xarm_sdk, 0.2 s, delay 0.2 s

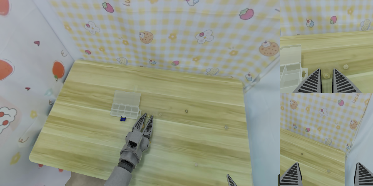R 370 -246 202, 94 3 -33, 13 -95 28, 118. L 575 80 17, 87 -26 -41, -29 -96 0, 24. Camera 391 56 707, 41 10 -91, 10 -99 -7
right.set_servo_cartesian([369.9, -245.5, 202.5, 139.7, -64.1, 45.1])
right.set_gripper_position(838)
left.set_servo_cartesian([575.3, 79.6, 17.3, -179.5, -65.9, -17.1])
left.set_gripper_position(173)

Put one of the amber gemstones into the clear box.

left.set_servo_cartesian([576.5, 79.6, 13.2, -179.5, -65.9, -17.2])
left.set_gripper_position(170)
